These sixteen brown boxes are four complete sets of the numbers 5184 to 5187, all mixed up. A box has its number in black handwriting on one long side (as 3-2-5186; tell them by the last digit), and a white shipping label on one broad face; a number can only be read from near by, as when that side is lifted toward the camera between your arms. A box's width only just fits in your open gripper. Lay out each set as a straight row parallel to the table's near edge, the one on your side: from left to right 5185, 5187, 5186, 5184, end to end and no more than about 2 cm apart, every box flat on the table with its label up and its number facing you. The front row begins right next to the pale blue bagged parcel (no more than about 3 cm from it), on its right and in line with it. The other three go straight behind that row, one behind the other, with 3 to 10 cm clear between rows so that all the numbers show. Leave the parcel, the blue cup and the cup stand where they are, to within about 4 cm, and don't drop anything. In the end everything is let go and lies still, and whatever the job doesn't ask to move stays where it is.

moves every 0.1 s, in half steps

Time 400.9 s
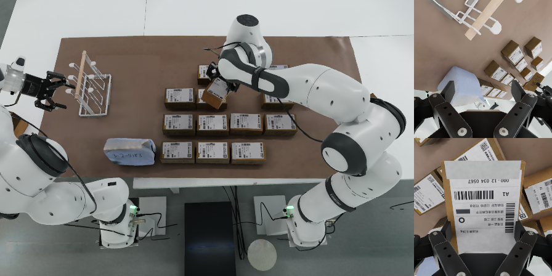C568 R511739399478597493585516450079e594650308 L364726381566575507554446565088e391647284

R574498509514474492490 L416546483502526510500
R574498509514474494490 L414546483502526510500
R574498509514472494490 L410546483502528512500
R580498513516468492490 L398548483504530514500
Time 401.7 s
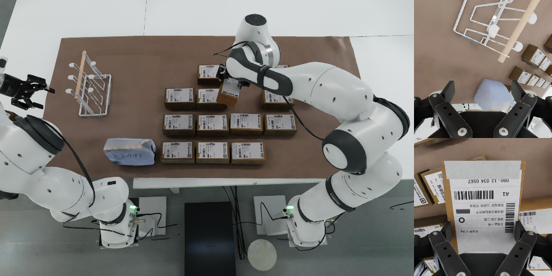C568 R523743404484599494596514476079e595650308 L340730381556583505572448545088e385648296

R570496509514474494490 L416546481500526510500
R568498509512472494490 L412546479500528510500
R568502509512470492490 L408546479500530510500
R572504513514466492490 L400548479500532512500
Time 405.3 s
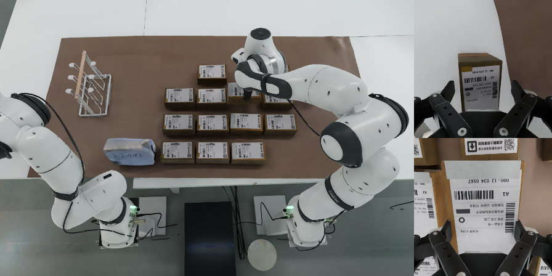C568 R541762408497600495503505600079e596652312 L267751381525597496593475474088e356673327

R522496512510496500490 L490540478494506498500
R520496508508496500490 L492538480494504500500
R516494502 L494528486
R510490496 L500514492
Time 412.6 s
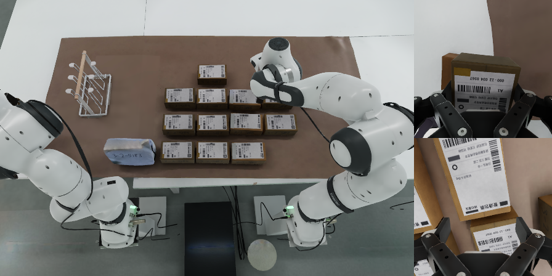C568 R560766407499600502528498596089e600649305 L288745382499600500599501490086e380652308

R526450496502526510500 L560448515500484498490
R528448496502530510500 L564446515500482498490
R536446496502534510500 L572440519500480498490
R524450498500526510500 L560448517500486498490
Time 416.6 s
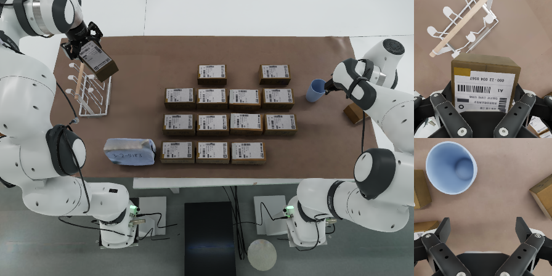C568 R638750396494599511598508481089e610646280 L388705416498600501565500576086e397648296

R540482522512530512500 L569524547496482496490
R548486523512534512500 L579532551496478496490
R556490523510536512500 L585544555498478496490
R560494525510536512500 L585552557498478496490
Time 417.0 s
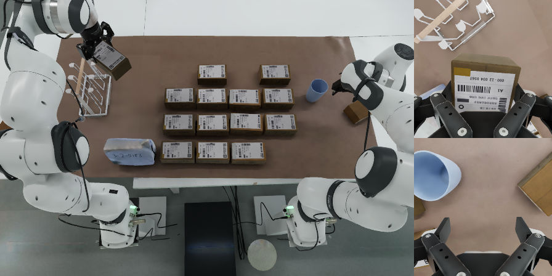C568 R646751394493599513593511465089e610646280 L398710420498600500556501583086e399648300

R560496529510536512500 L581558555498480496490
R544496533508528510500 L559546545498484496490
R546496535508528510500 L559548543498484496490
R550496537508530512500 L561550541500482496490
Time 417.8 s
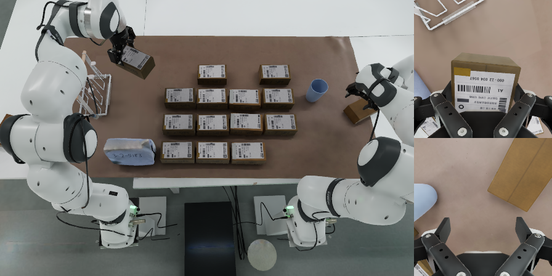C568 R660756391491598516578517440089e612646284 L416724428499600500539500592086e402651309

R569492543508534510500 L569564541498480496490
R559490543508526508500 L556552537498484498490
R563492543508526508500 L560556539498484498490
R565492545508528510500 L561556541498482498490
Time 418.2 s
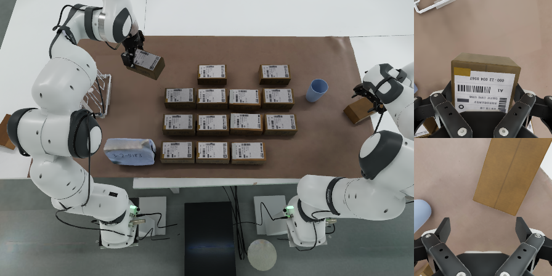C568 R667758390490598517568519429089e614646287 L425732430499600500531500595086e404652313

R573494543508534510500 L569560545500480498490
R565490545508526508500 L555548541500484498490
R563494545508526506500 L559552545498484498490
R561498545508524506500 L561554547498482498490
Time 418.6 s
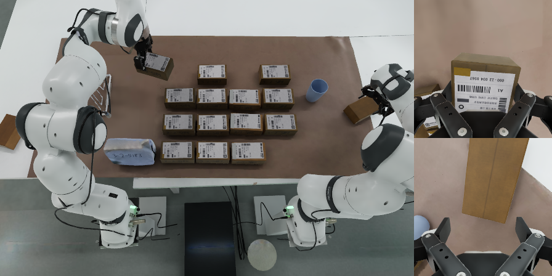C568 R675760389489598518557521421089e616646291 L433739433499600500522500598086e406655318

R565502545508528508500 L569560551498480498490
R557498545508522506500 L557550547498484498490
R551504545508516504500 L559554549498484498490
R543510547508514504500 L561556551500482498490
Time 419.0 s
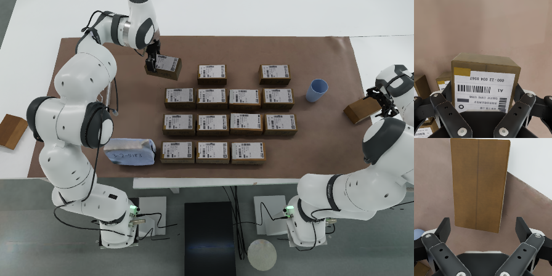C568 R680764388489598519548522415089e618647294 L442747436499600500513500599086e409658323

R539514548508512504500 L567560551500480498490
R537508548508510502500 L557552545498484498490
R533504548510506502500 L551550543498486498490
R527500548510504500500 L543546541498488498490
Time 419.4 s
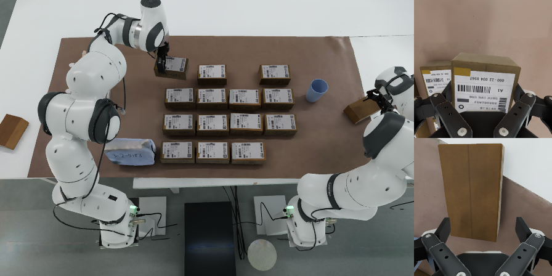C568 R682768388488598519544522413089e619648298 L449754439499600500504500600086e412662328

R525496548510502500500 L536542540500490498490
R523494546510500500500 L532538538498490498490
R521492546510500500500 L530534534498492498490
R521490546510500500500 L524528532498494498490
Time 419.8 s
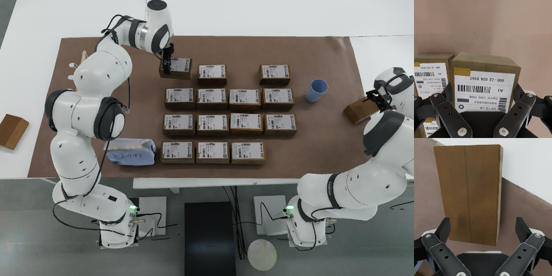C568 R682770388488598519543522412089e620648299 L454758441499600500500500600086e413664332

R521488546510498500500 L520526530
R521486546510498500500 L516526528500496498490
R521484546512498500500 L514526528
R521482546512498500500 L514528528500494498490
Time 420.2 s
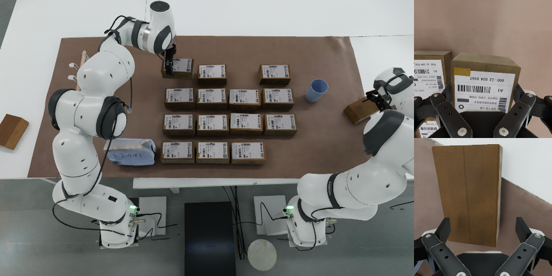C568 R682770389488598519543522412089e620648300 L455760442499600500498500600086e414666333

R521482546512498500500 L514526526
R518484540508498498500 L512522524
R514490532506498498500 L508516524
R508496520 L506512524
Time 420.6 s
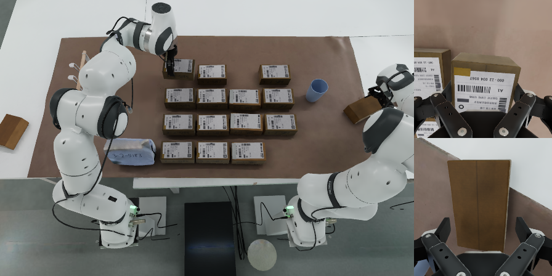C568 R685768393489597523543525413089e621649302 L456762442499600500497500600086e415666334

R502498510 L506512524
L506512522
R498498498 L504512520
R498496496 L502508516
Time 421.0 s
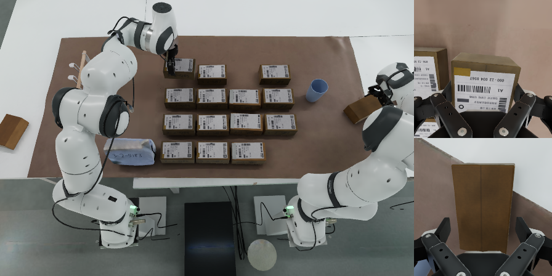C568 R685769395489597523543525414089e621649303 L457763444499600500497500600086e415668335

R496496496 L500502510
R496496496 L498496502
R496496496 L498494496
R496498496 L498492492
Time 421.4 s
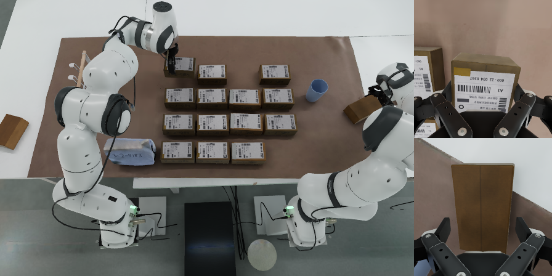C568 R685769395489597523543525414089e621649303 L457764446499600501496499600086e416669337

R496498496 L500494490
R496498496 L500496492
R496498496 L500498492
R496498496 L500498492
R496498496 L500498494
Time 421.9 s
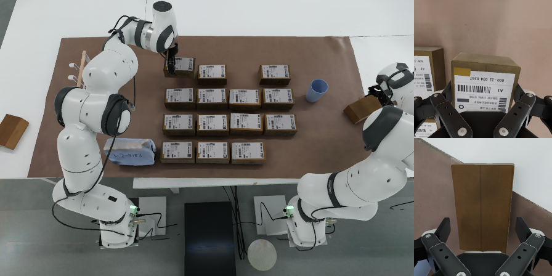C568 R685769395489597523543525414089e621649303 L457764446499600500496500600086e416669337

R496498496 L500498494
R496498496 L500498494
R496498496 L500498494
R496498498 L498498494
L498498494
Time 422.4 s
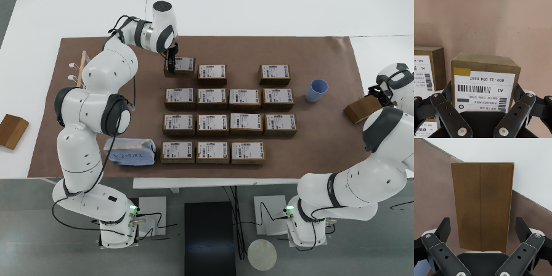C568 R685768394489597523543526414089e621649302 L457763446499600500496500600086e415669337

L498500494
L500500496
hold
hold
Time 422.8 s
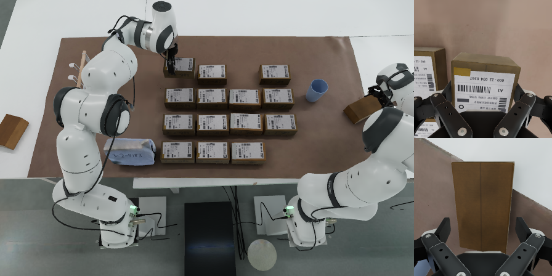C568 R684768394489597523543526414089e621649302 L457763445499600500496500600086e415669336

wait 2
R502500498 L500500502498496498490
R502500494500498500500 L500500504496490496490
R502512494 L500512504496490496490
R502524494 L498524506498492498490
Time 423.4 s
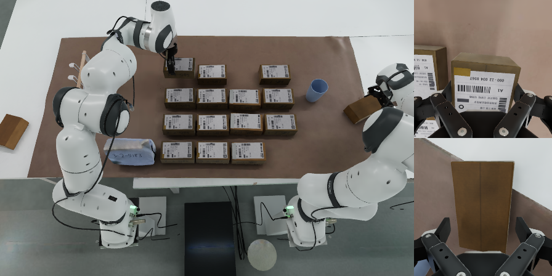C568 R684769394489597523544526414089e621649302 L456763445501600499494501600086e415669337

R502532496 L500540506498494500490
R502538498 L504552506
R504536504 L506560512
R504536510 L508564516
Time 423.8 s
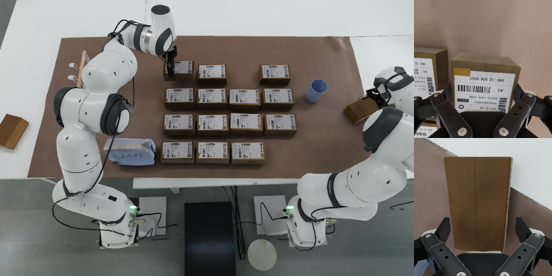C568 R683772393489596524544527414089e621649302 L456768443501600497493503600086e415669337

R500530522 L508564518
R498524530 L508560518
R496520536496500500500 L506550516
R496518540494500498500 L506542516
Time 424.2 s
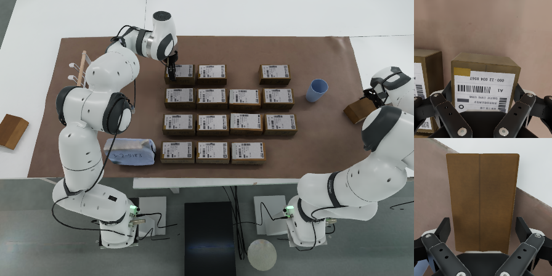C568 R682773394489596524545526415089e621649304 L456775443501600497493503600086e415671339

R498518540492502498500 L506534516
R502518538490502498500 L506532518
R506524534488504496500 L506528518
R510528528488504496500 L506526518
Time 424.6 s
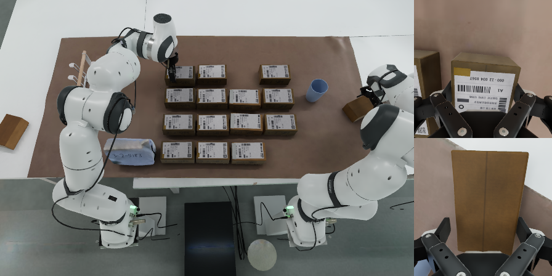C568 R679774397488597523545526415089e621650306 L456778443501600497493503600086e416672340

R514526522488502494500 L506522518
R516528520488502494500 L504520518
R516530518486502492500 L504518516
R516528518482502490500 L504516516
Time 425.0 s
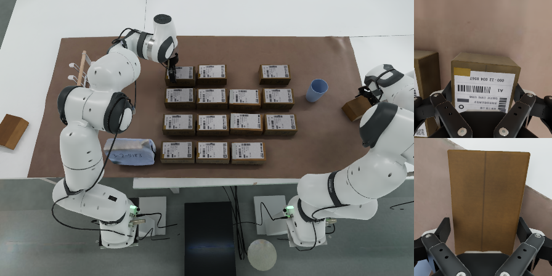C568 R679776398489597521545524414089e621650308 L456778443501600497493503600086e416672340

R516528518478502488500 L504516516
R516524518474502486500 L504516518
R516522516472502486500 L504514516
R516520512468502484500 L504512512
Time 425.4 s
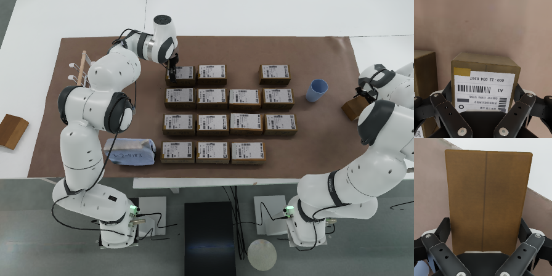C568 R679778399494599513547514413089e621651310 L456779444501600498492503600086e416673340

R518516508466504484500 L504508510
R520514506474504488500 L504506510
R522512506480504492500 L504506508
R524510504486502494500 L502506506
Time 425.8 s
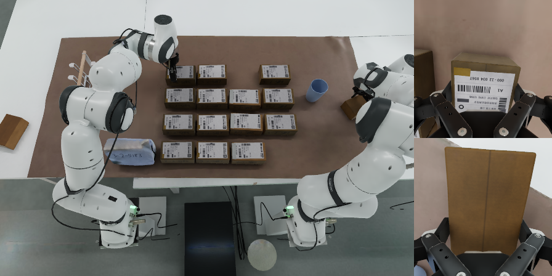C568 R678779400498600506547506412089e621652313 L457780445501600498492502600086e416673341

R526510500486502494500 L502506502
R524508500488502494500 L500506500
R524508500488502494500 L500504498
R520508504490504496500 L500504498
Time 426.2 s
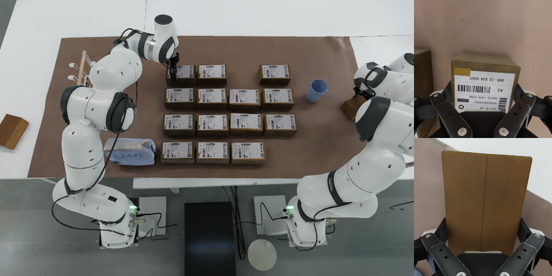C568 R680779399499600502546503411089e621653314 L457780446501600498491502600086e416674341

R514508506492502496500 L500504498
R508506504 L500504498
L500504498
L500504498
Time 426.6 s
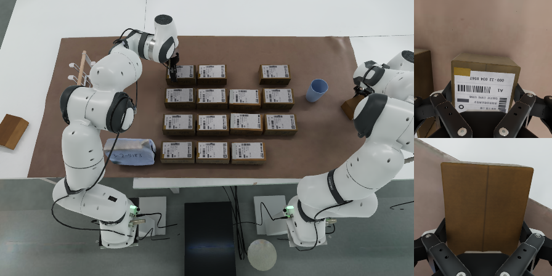C568 R682781400501600499546499411089e622654317 L457780446501600498491502600086e416674341

R496494496 L500504498
R496494496 L500504498
R496494496 L500504498
R496494496 L500504498
R496494496 L500504498
R496494496 L500504498
R496494496 L500504496
R496494496 L500504496
R496496496 L500504496
R496498496 L500504496
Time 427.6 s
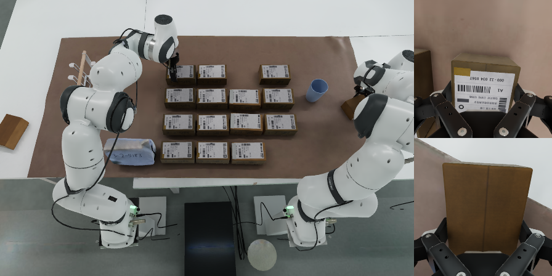C568 R682780400501600499546499411089e622654317 L457780446501600498491502600086e416674341

R496500496 L500504496
R496502496 L500504496
R496504496 L500504496
R498502498 L500504496
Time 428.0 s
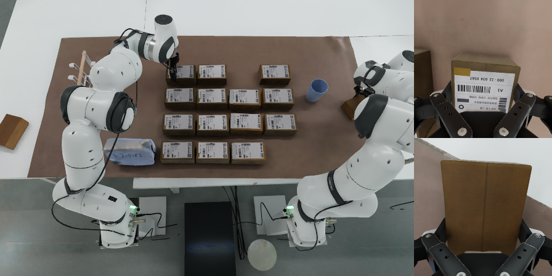C568 R681780400500600499546499411089e622654317 L457780446501600498491502600086e417674341

L500504496
L500504496
L500504496
L500504496
L500504496
R500500502502500500460 L500502496500500500514
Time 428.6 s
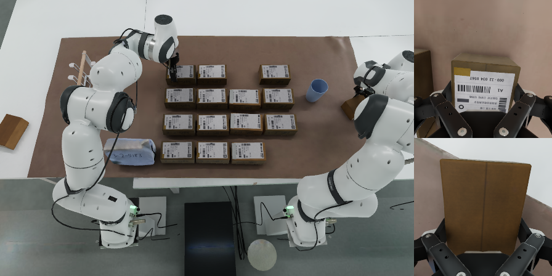C568 R681780400500600499546499411089e622654316 L457780446501600498491502600086e417674341

R500500502502500500460 L500502494
R500492502502500500460 L500494492
R500488500500500500460 L500486490
R496470502500500502460 L502464488500502498500
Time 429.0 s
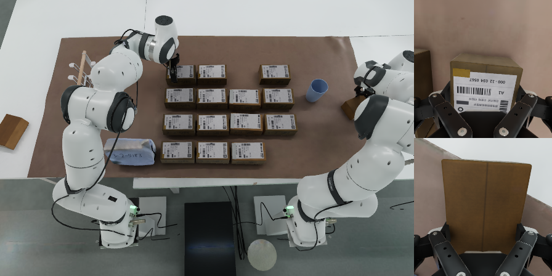C568 R681779400500600500546500411079e621653315 L457781445501600498491502600088e417674341

R490450502502498504460 L502444486500504496500
R472422498502496510490 L506424478502510492500
R458400497504492516490 L508408466500518488500
R444392497506488520490 L509406454502524484500
